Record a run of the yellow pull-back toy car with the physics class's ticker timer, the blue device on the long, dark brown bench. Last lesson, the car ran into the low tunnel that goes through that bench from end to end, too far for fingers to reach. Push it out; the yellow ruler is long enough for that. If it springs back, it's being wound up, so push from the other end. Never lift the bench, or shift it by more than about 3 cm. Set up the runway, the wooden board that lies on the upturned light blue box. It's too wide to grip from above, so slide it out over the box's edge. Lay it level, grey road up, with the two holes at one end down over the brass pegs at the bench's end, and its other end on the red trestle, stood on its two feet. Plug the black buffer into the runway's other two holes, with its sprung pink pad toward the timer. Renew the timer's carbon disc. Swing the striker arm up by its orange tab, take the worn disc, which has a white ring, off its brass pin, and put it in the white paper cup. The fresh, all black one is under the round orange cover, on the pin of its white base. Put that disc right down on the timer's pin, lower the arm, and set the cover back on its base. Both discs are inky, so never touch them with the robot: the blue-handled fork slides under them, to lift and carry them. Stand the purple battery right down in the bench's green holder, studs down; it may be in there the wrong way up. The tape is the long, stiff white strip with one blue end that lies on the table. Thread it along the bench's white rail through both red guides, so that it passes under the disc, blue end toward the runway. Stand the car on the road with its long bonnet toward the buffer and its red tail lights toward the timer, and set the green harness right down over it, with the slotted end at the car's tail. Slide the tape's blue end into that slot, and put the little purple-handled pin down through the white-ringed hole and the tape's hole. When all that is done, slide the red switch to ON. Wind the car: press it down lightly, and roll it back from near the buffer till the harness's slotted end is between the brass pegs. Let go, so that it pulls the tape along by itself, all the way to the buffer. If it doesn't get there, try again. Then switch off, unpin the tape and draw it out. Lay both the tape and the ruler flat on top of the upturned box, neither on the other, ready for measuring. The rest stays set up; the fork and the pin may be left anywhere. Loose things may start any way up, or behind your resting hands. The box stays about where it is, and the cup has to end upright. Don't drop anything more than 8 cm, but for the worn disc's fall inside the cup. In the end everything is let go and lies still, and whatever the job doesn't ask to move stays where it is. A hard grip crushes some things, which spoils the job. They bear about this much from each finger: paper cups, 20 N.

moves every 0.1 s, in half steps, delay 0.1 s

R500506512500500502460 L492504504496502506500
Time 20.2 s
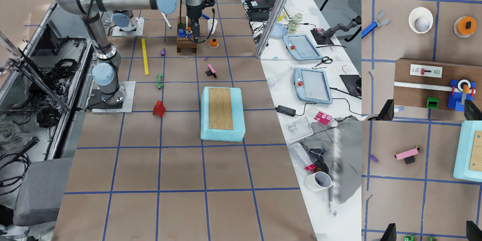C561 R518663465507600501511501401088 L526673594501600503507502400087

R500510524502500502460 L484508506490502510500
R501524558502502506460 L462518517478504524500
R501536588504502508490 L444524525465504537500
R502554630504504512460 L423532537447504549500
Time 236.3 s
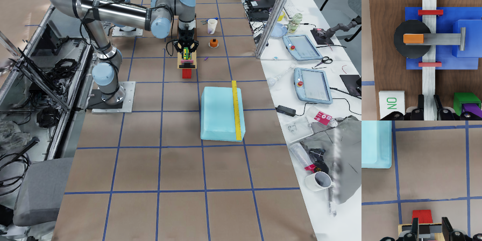C561 R506688457500600496400500502033 L512725584500600503400500502015

L498502476
L498502474
L498502474
L498502474
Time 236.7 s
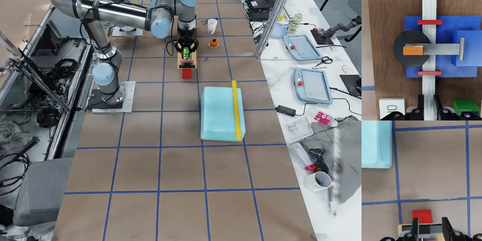C561 R506688457500600496400500502033 L512725582500600503400500503015

L498502476
L498502478
L498502482
L498502486
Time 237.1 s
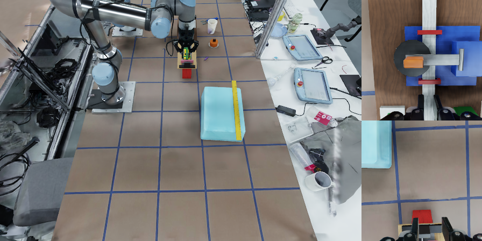C561 R506688457500600496400500502033 L512725579500600503400500503015

L498502490
L498502494
L498502496
hold
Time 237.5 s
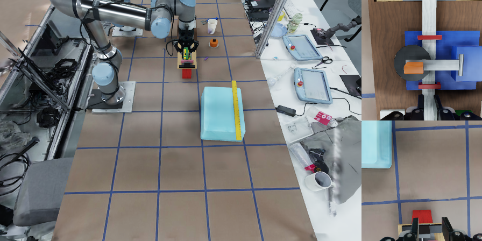C561 R506688457500600496400500502033 L512725578500600503400500503015

hold
L498502498
L496502500
L496502500
L496502500
L496502500
L494502500
L494502500
L496502500
L496502500
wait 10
L496500500500500500514
L496500500500500500513
L496500500500500500513
L498500500500500500513
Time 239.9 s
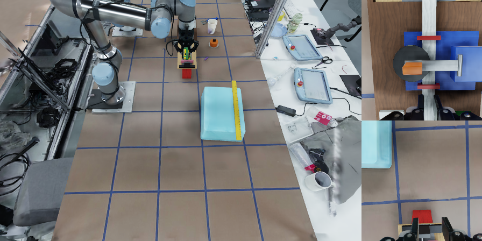C561 R506688457500600496400500502033 L511725577500600503400500503019

L500492498500500500505
L500484498
L500466498
L502450498
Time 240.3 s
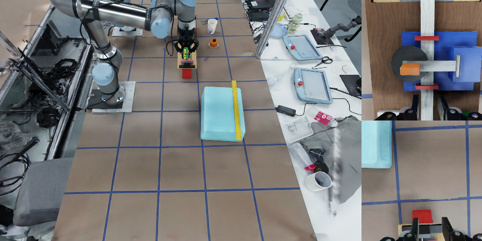C561 R506688457500600496400500502033 L511725577500600503400500503028

L502434498
L502422498
L502424498
L500430498
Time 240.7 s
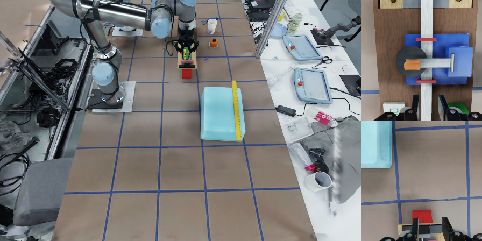C561 R506688457500600496400500502033 L511718577500600503400500503028

L500448500
L500464500
L502478500
L502488500
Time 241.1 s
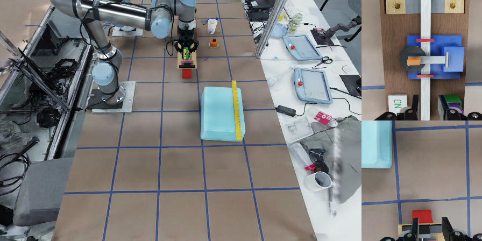C561 R506688457500600496400500502033 L511712577500600503400500503028

L502494500
L502496500
hold
hold
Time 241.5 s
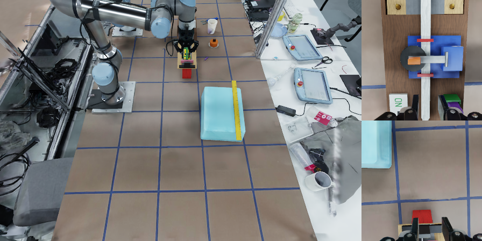C561 R506688457500600496400500502033 L511711577500600503400500503028

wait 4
L508498490496504504506
L516494480492510506506
L537494451482522514506
L557494425472532520506
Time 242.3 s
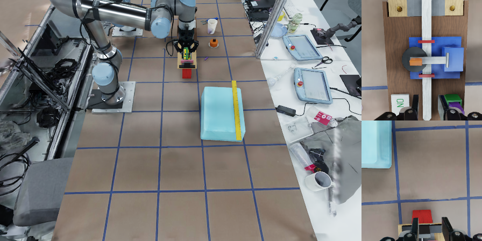C561 R506688457500600496400500502033 L512710576499600501400499505031

L584498393456544529500
L606502366445554535500
L624512346433560535500
L636520336427560535500
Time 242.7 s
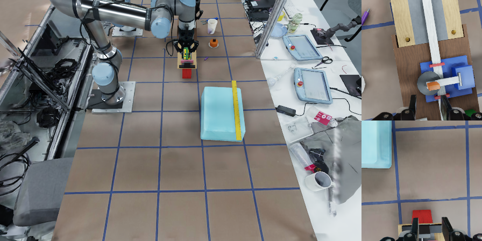C561 R506688457500600496400500502033 L521709564487598487403490522034

L636540340424556531500
L634558346424550527500
L622592364432540521500
L610618378438532517500
